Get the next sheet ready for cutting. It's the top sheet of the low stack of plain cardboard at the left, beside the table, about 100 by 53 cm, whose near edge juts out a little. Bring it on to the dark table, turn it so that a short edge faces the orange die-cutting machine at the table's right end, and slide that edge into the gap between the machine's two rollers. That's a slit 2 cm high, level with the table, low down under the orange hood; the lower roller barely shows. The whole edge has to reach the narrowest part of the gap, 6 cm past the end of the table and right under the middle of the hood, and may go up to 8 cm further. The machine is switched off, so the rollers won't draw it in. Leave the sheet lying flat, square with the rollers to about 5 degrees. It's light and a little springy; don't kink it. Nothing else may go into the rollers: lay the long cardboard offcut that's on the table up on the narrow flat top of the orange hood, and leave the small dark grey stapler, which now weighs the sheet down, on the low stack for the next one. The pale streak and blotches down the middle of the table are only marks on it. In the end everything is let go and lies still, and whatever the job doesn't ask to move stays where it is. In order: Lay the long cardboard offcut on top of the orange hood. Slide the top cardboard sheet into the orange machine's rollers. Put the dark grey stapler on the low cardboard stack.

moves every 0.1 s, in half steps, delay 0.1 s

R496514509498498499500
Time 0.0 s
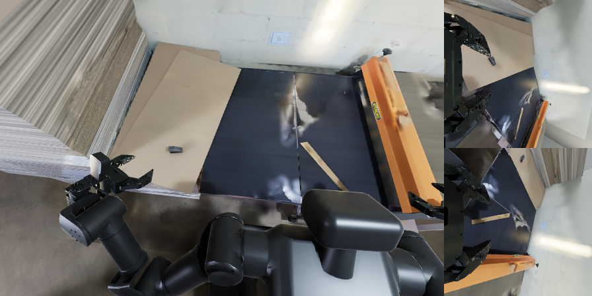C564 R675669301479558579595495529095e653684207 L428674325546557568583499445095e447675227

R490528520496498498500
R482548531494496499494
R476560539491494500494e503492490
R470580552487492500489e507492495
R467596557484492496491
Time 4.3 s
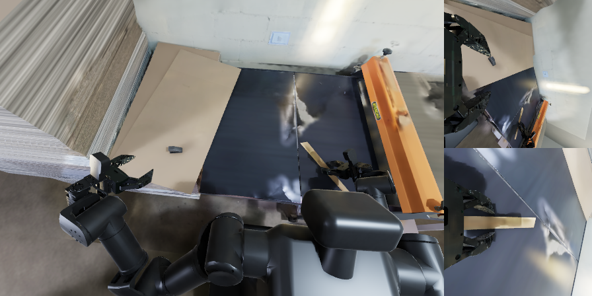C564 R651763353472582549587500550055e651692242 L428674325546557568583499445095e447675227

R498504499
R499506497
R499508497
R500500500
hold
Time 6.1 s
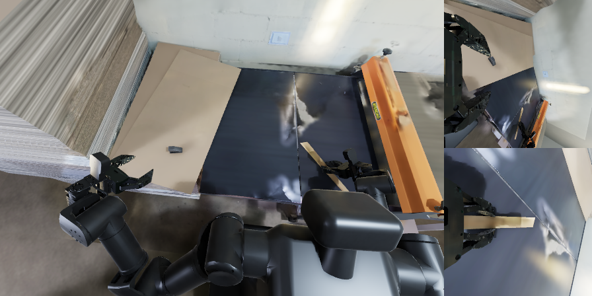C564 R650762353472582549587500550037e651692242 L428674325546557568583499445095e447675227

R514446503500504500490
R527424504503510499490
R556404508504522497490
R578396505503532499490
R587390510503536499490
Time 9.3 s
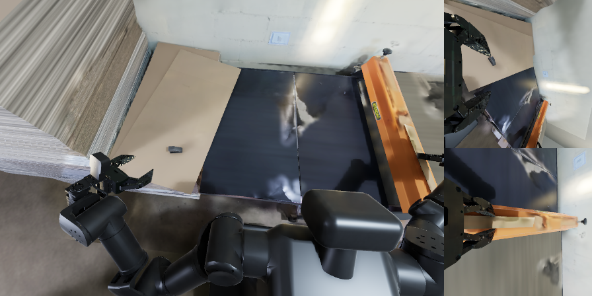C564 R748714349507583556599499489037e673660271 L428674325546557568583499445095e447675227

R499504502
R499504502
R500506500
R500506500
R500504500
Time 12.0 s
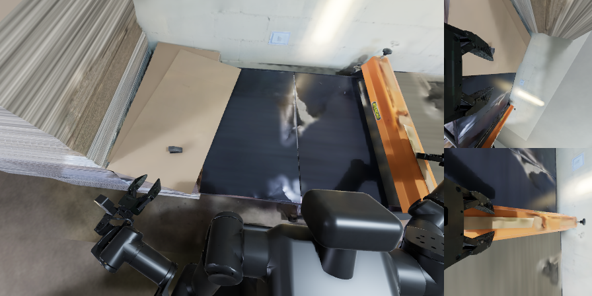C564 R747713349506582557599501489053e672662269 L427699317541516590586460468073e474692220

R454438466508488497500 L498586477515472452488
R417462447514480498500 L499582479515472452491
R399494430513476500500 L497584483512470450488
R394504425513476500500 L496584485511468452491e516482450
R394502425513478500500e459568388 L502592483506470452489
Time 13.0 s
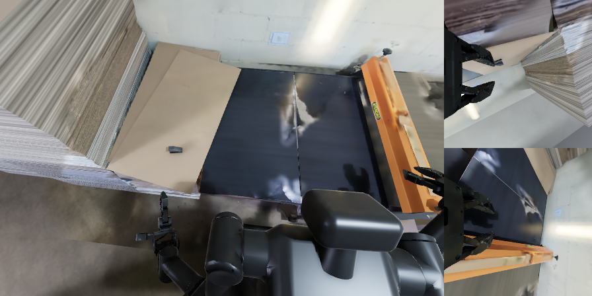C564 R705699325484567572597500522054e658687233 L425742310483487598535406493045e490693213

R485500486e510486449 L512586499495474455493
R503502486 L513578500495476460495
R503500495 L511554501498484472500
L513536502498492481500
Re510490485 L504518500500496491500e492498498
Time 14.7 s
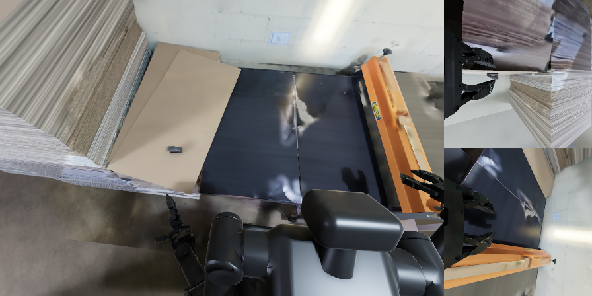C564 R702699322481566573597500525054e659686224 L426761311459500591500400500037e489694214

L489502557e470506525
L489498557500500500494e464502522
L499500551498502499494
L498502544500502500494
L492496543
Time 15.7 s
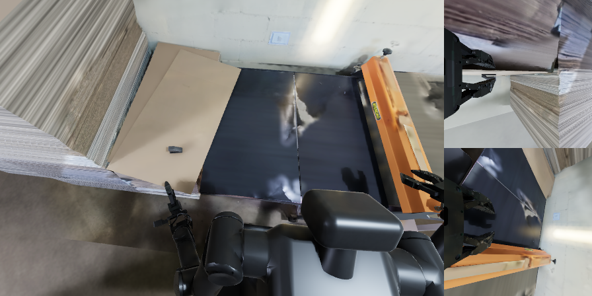C564 R702699322481566573597500525054e659686224 L422761328459500591500400501031e480695223

hold
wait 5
L499500502500500500469
L500500500500500500469
L500500500500498500479
hold
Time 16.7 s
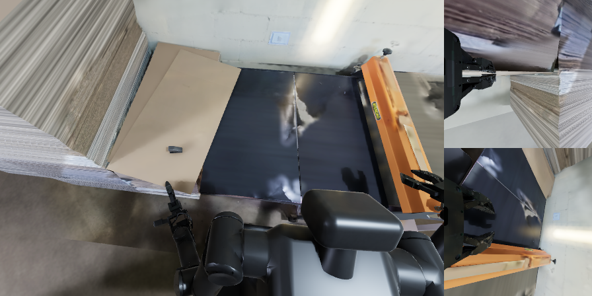C564 R702699322481566573597500525054e659686224 L422761328459500591500400500003e480695223

hold
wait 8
L500496500
L501492498
L502480496498502499498
L504470496e485480463
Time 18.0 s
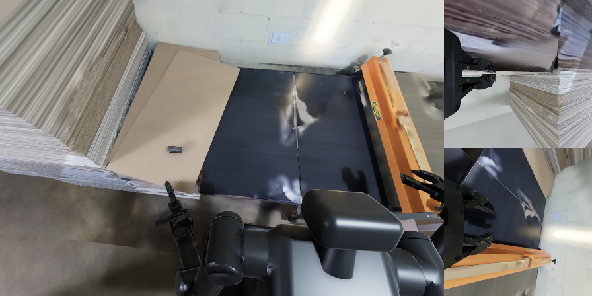C564 R702699322481566573597500525054e659686224 L422760328458501591500400502003e481694220

L513458495497504501498e481472453
L525452499496508503498
L547456501498516504498
L556464499499522502498
L562476497498526499498e461462467
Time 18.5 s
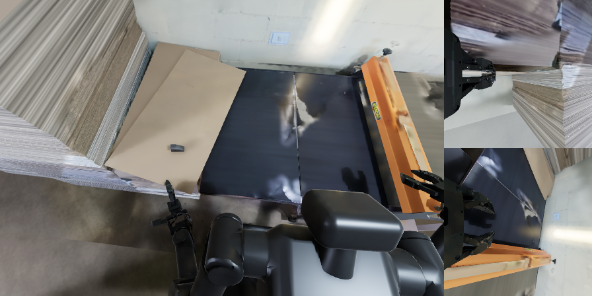C564 R702699322481566573597500525054e659686224 L426751327464503593502400504003e478689212

L563476500499528502498e450460475
L564480505499530502498
L564486505498532499498
L557486506500532500498
L552488508500532500497
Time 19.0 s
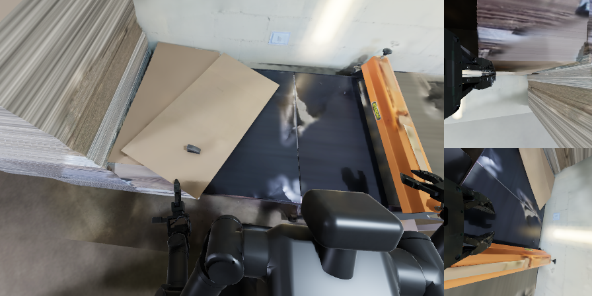C564 R702699322481566573597500525054e659686224 L440747328487505599503400505003e468681207

L550492507498532499497
L548492506498532499497
L547492508500532500497
L547494510500532500497
L545494518500532500497
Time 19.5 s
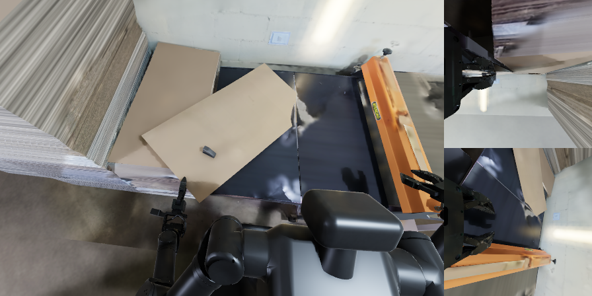C564 R702699322481566573597500525054e659686224 L453745330517506598505400505004e457676213

L544492524500532500497
L544490533500532500497
L543490539500532500497
L539490546503530499497
L538490550503530499497
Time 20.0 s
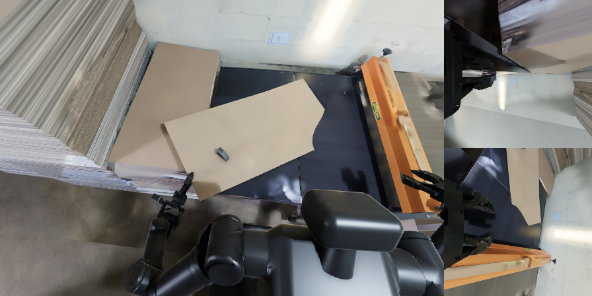C564 R702699322481566573597500525054e659686224 L462744336541507591507400505004e449675225

L538490554500532500497
L538488554500532500497
L536488554503530499497
L535488555503530499497
L535486555501528498497
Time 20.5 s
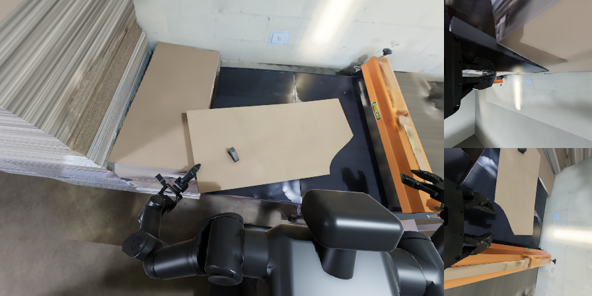C564 R702699322481566573597500525054e659686224 L473744349567508574509400503004e445676249

L531484555503526499497
L524486546503520499497
L519486538501514498497
L516488526502510496497
L515492519501508498497
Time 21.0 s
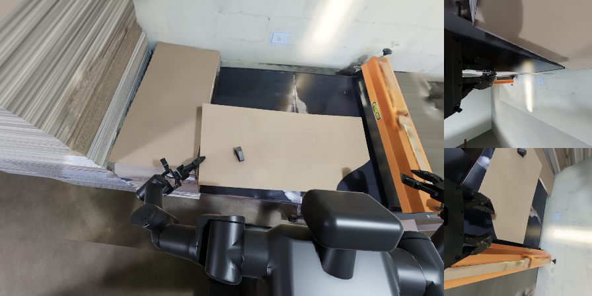C564 R702699322481566573597500525054e659686224 L477742358578509562510401501004e448677267

L510494512
L506494505
L504496500
L503496499
L503496499
L504496500
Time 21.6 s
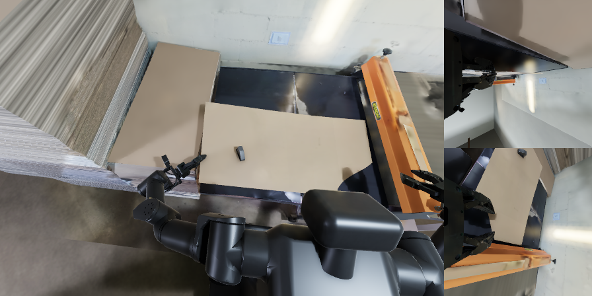C564 R702699322481566573597500525054e659686224 L479742359579509560511401500004e449677271

L504498500
hold
hold
hold
hold
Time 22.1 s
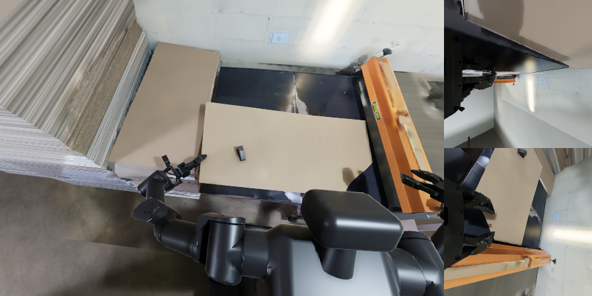C564 R702699322481566573597500525054e659686224 L479742359580508560510400500004e449677271

hold
L502498501
L504500502
L512500504
L518502504
L524500505
L528502507500502500497
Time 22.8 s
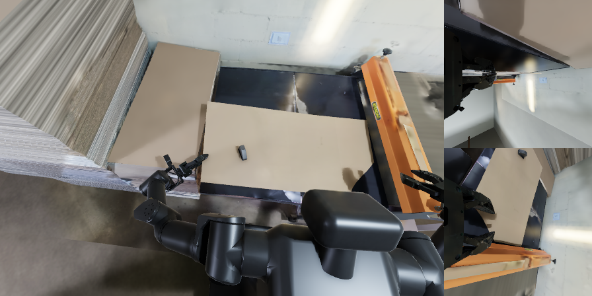C564 R702699322481566573597500525054e659686224 L482741360580508560509400501004e450678271

L530500508e507508499
L531500509
L532500507
L531502504
L531502504
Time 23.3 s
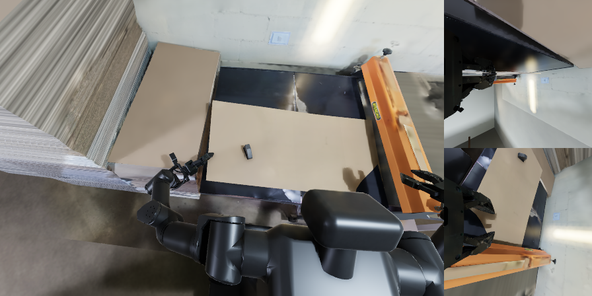C564 R702699322481566573597500525054e659686224 L490742362580508559509400500004e451680269

L532500503
L532500503
L533500501501502498497
L533502501
L533502501
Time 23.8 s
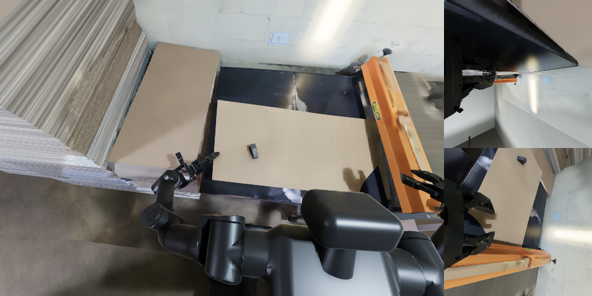C564 R702699322481566573597500525054e659686224 L499742363581507559509400500004e453682267

L534500499
L532500498
L532500498
L531500500
L527500500
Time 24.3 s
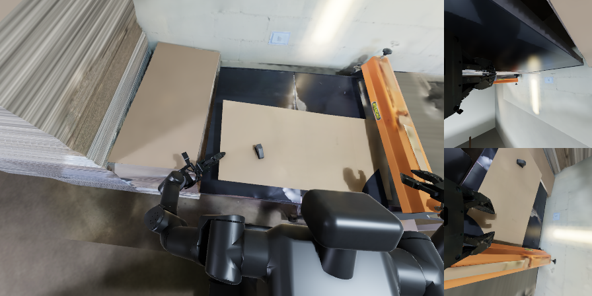C564 R702699322481566573597500525054e659686224 L506742363581507559509400500004e454684265

L522500500
L513500500
L509500500
L504500500
hold
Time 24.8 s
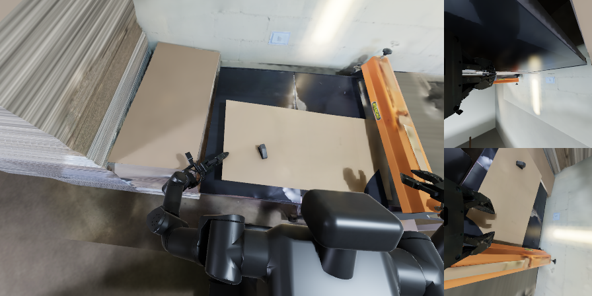C564 R702699322481566573597500525054e659686224 L510742363581507558509400500004e455685263

hold
hold
L500508500501502507514
L500514500503502513500
L500524500491498518509
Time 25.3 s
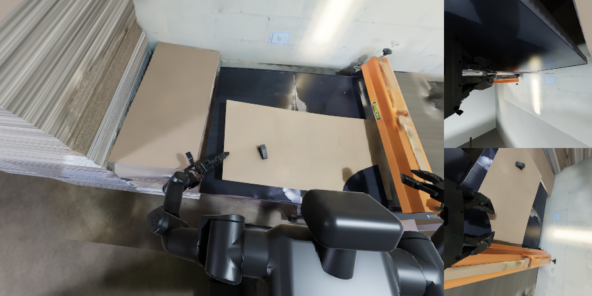C564 R702699322481566573597500525054e659686224 L511742364581508558510401499009e455685263

L500530500479496519500
L503530499475496519515
L503534499471496522515
L503528499471496526522
L504522500474498530515
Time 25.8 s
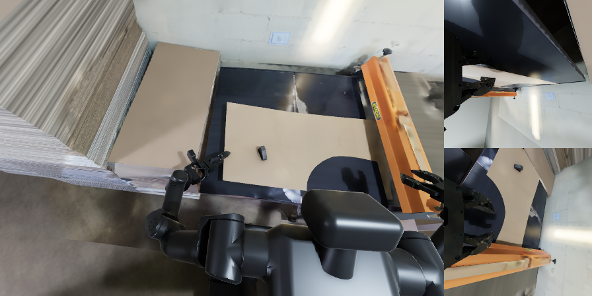C564 R702699322481566573597500525054e659686224 L512750365574537557529407523032e454685260

L505518503475500532518
L504518504476500535512
L495514506476502535512
L487512503477502533507
L475510501480502530506e506500523
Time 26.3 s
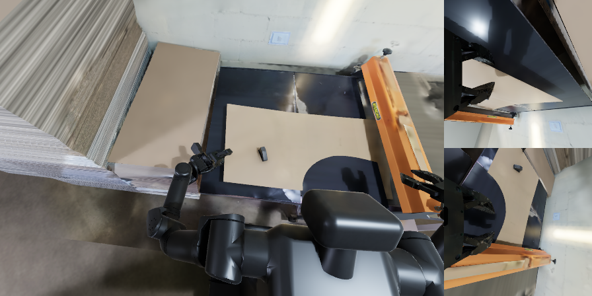C564 R702699322481566573597500525054e659686224 L512754365560566546551425541051e453684262

L469508500483504525500e504496524
L471488499486514524500
L474470494487526527500
L493448496488534532500
L513440497488540538500
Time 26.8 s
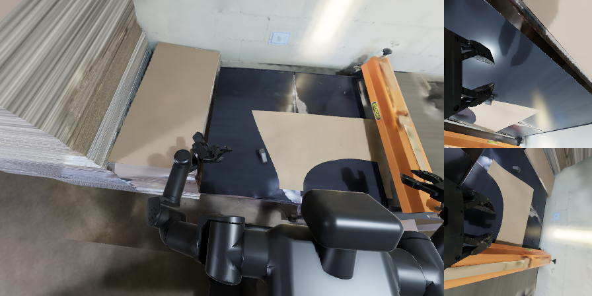C564 R702699322481566573597500525054e659686224 L508750364548583528572445542056e454681271

L564460505498526539500
L600486514509508540500
L634504495509504536505
L631506496509502536505
L628504499509500536505
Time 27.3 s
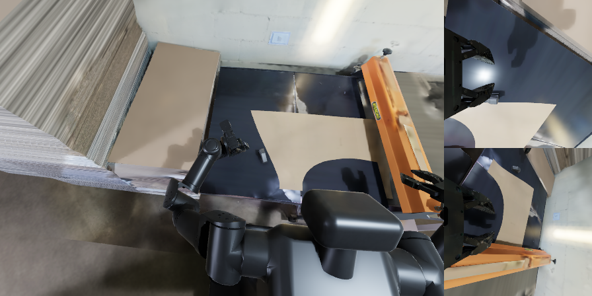C564 R702699322481566573597500525054e659686224 L531743365516596525592476532059e469683286

L630504500510500534500e612514549
L615504502509502531500e576476571
L594504500507502530500
L553502506507502526500
L530500508507502521500
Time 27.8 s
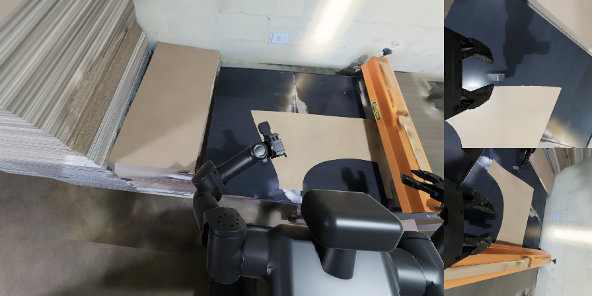C564 R702699322481566573597500525054e659686224 L560743365495595531595495530061e488682300

L504504506503498513500
L493502505503500508500
L485506504
L486506502
L485506504
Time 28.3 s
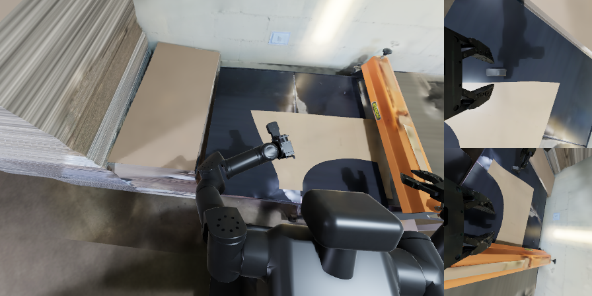C564 R702699322481566573597500525054e659686224 L562743365491594532595498530061e492677305

L487506505
L490504502
L496500500
L497500501
hold
